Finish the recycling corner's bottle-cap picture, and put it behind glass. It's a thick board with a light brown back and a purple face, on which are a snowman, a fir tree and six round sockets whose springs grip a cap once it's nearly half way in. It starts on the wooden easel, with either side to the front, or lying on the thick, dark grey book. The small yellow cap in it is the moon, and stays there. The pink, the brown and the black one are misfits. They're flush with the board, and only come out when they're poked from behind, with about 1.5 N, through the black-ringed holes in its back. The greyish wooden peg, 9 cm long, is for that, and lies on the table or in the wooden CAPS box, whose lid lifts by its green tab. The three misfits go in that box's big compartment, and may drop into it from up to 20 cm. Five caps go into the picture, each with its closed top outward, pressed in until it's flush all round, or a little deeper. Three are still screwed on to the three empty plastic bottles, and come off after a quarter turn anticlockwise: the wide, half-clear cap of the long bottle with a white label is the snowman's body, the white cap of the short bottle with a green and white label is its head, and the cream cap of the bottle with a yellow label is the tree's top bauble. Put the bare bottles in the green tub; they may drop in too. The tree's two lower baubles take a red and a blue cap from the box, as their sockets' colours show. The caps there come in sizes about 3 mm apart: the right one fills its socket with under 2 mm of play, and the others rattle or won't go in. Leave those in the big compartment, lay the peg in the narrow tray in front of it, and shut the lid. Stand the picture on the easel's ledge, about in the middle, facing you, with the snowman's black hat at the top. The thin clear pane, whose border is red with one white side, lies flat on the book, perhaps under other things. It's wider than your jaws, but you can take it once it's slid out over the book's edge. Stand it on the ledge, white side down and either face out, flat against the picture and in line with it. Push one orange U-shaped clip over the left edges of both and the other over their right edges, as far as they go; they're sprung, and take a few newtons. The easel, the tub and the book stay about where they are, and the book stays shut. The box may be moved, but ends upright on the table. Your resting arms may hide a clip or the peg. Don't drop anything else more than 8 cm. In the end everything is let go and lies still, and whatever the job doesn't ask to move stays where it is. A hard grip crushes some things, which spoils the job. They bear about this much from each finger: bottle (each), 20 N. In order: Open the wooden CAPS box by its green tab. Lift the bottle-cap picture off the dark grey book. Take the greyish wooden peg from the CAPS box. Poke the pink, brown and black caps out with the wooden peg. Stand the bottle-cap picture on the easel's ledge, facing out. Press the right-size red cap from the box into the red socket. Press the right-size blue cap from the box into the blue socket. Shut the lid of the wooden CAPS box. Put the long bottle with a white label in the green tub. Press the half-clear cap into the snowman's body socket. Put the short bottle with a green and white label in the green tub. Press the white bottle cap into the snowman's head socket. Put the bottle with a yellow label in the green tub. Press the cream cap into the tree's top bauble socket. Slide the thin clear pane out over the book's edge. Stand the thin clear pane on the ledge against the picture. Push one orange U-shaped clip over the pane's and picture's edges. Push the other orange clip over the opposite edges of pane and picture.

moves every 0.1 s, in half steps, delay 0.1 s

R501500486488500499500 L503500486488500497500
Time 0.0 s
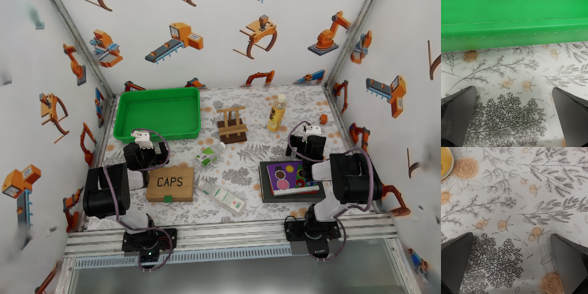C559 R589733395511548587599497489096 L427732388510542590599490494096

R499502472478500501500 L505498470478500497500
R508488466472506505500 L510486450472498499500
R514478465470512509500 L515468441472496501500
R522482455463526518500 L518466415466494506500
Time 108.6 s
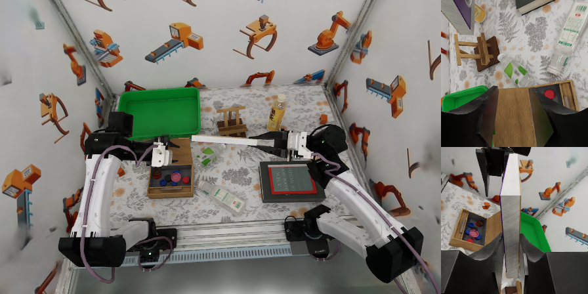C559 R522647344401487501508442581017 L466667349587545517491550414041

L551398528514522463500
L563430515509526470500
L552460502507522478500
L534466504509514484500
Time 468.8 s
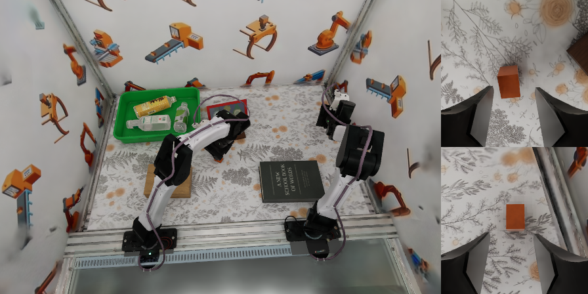C559 R621724427516552584598499482055 L496726381463589526557499582053

L510472490482590495500
L513486485474596491500
L517494485469600487500
L515498489467600480500
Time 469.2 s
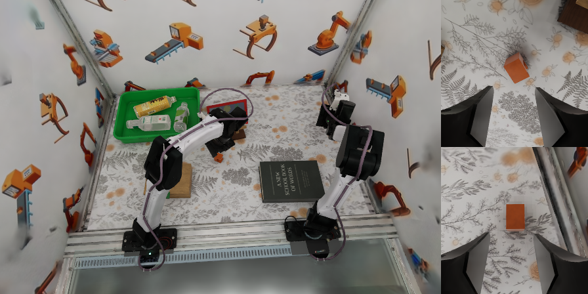C559 R621724427516552584598499482055 L496719378477592531586504551053

L512494499469598477500
L510492506473598471500
L514490507477598467500
L516486509484598463500
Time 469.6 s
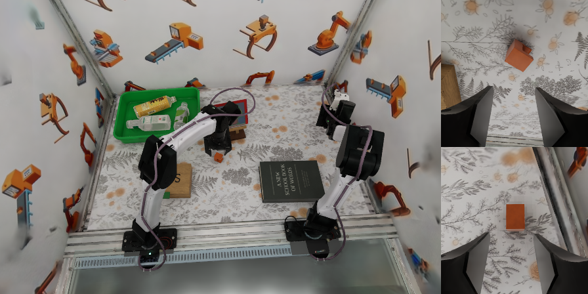C559 R621724427516552584598499482055 L495718377496598522600503506053

L518484509490598459500
L518482511496598456500
L518482511500598452500
L516484511506598450500
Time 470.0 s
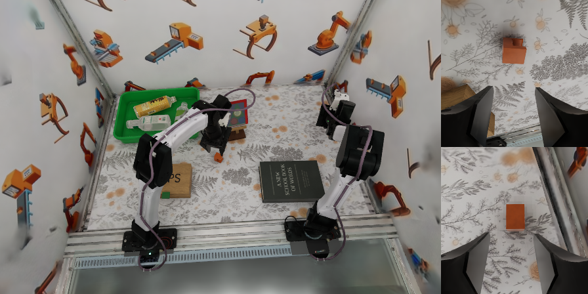C559 R621724427516552584598499482055 L493717378517598512592489462053

L515486513510596450500
L515486513516596449500
L519484515521594445500
L517486515525594443500
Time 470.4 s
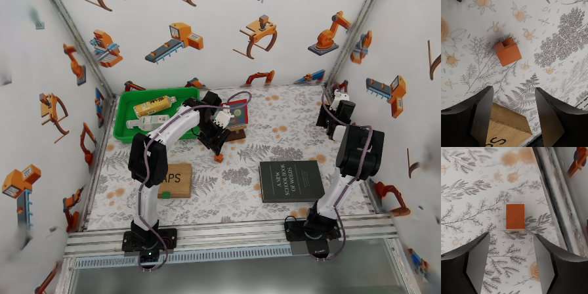C559 R621724427516552584598499482055 L492716379537593501563476426053

L517484515527592441500
L516486511529592439500
L512488505527592437500
L508494492521590437500
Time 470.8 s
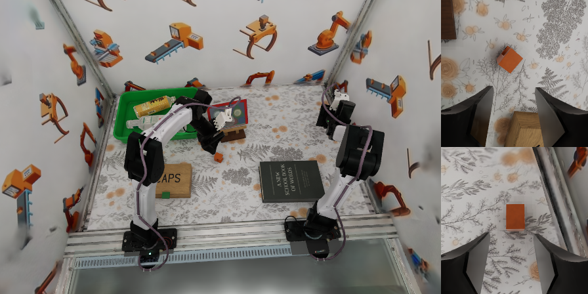C559 R621724427516552584598499482055 L491714382554583492520478404053

L501502478513588437500
L503516486509582434500
L506524496507576430500
L504538506501552436500
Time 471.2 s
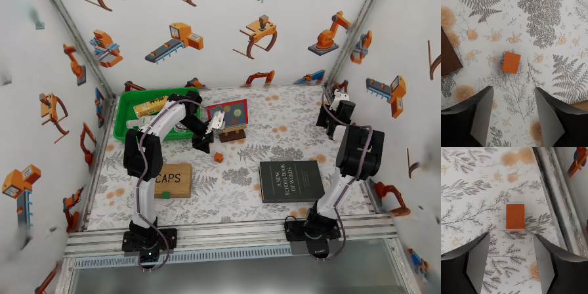C559 R621724427516552584598499482055 L489715383566571476474491404053

L502544510494532446500
L510538500490516457500
L522530497491508468500
L527518489489502475500
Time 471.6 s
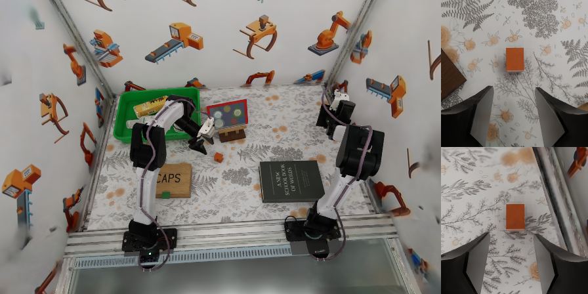C559 R621724427516552584598499482055 L488723385572560464454502411053

L523516485485498481500
L517516487481496483500
L516514491483494485500
L516512493483494485500
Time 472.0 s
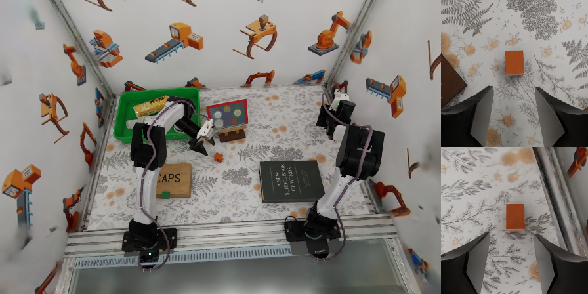C559 R621724427516552584598499482055 L488723385573558463452505412053

L516514493483494487500
L514514493483494487500
L514514493483494487500
L512512493484494489500
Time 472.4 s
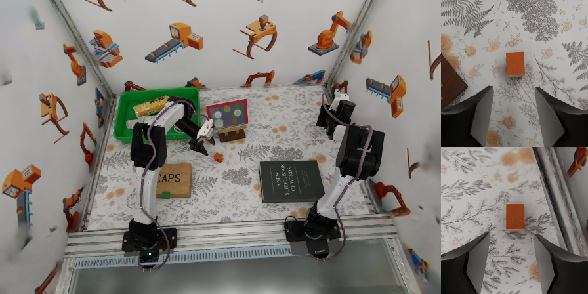C559 R621724427516552584598499482055 L489723385574556463452505412053

L510508494486496491500
L506500496490496494500
L504496496494498496500
L500492498
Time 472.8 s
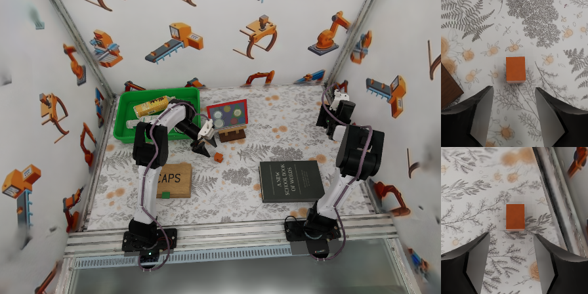C559 R621724427516552584598499482055 L491726384577551461454502411053

L498494498
L498496498
L498496500
hold
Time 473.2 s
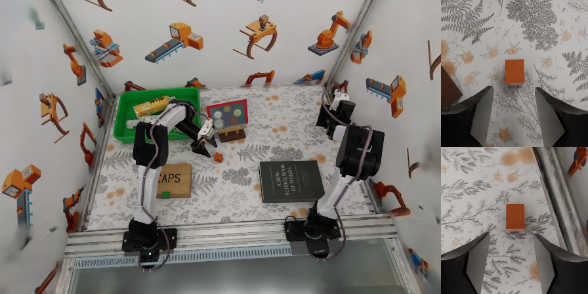C559 R621724427516552584598499482055 L491725383577550460454501411053

hold
L500498504
hold
hold
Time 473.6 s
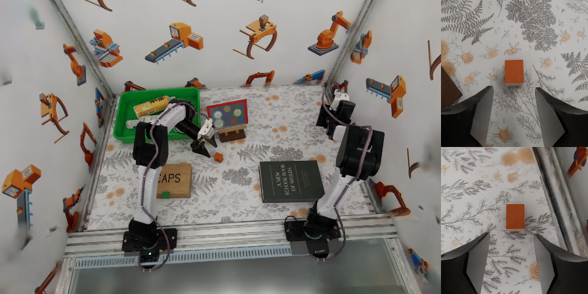C559 R621724427516552584598499482055 L491725383577550460454501411053

hold
hold
L496500510489478522500
L491498518476456541500
L489488520469436557500
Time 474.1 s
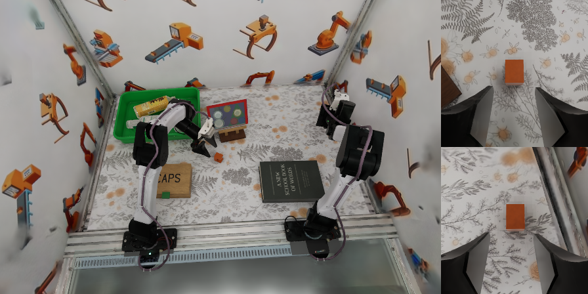C559 R621724427516552584598499482055 L490725384577551461458495410053

L491470520471424565500
L501454514473420563500
L505454514475418561500
L505466512475414557500
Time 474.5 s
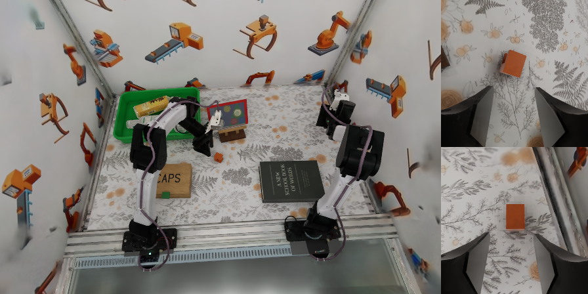C559 R621724427516552584598499482055 L489723384569567472492470405053

L503474512477410555500
L507474516484408551500
L511470519490406550500
L515468523496404546500
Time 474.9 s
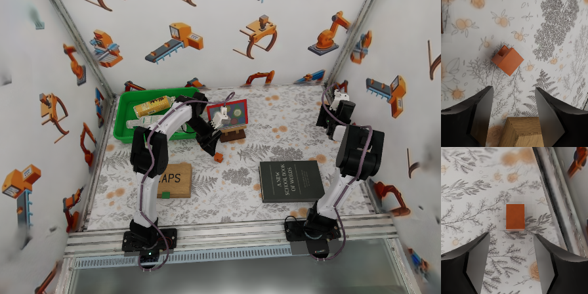C559 R621724427516552584598499482055 L490721381555582482536458417053

L517466529502402542500
L521462533508400540500
L522456537514398537500
L526452539521396533500
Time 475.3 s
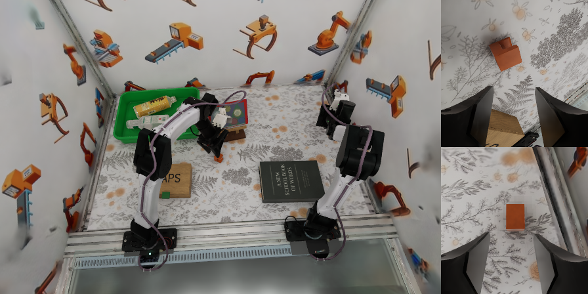C559 R621724427516552584598499482055 L492721378536593491575465444053

L526454537523396531500
L524454537525394525500
L520456535527392523500
L511464527525392523500
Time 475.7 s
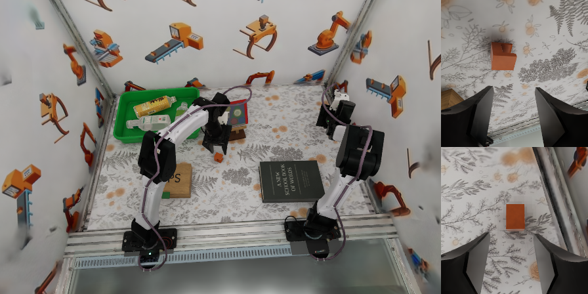C559 R621724427516552584598499482055 L497719379520598505597482482053

L507466522525392521500
L503468516527392521500
L499474512527392521500
L492482510525392525500
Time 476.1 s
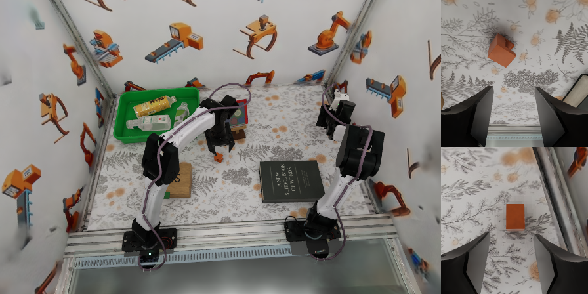C559 R621724427516552584598499482055 L500717378502599515596494527053

L486488509525392527500
L481502511525394529500
L478514509525398531500
L485520513527418529500
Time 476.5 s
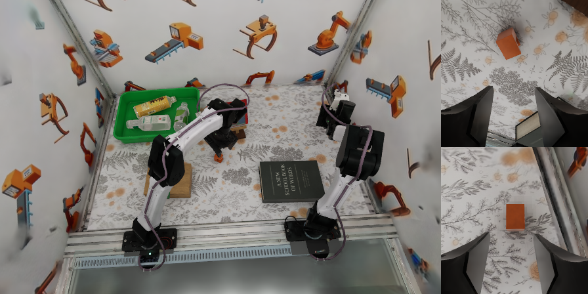C559 R621724427516552584598499482055 L501715376483597516574502568053

L495522518529436525500
L495522520527456519500
L491522522523468515500
L483518523519478513500
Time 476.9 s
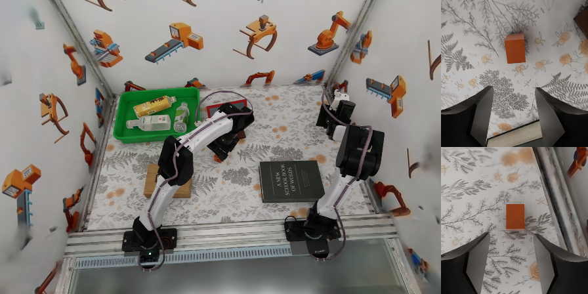C559 R621724427516552584598499482055 L502720376470594514552504586053

L479520523515484513500
L479518519513490513500
L479518517514492511500
L481514517512494511500
